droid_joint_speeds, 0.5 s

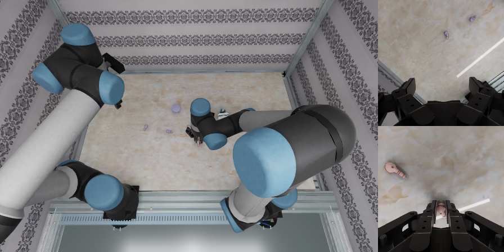R joints -157 -84 139 -144 -90 44, 284 -37 28, 0 0 -100, -35 -94 1, 15. L joints -204 -116 116 -88 -89 17, 328 311 306, -2 2 -100, -66 -75 0, 85. Camera -155 -2 951, 49 1 -87, 0 -100 -2

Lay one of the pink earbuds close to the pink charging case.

[-0.08, -0.03, -0.23, 0.26, -0.01, -0.29, 1.00, 0.00, 0.00, 0.00, 0.00, 0.00, 0.00, 0.00]
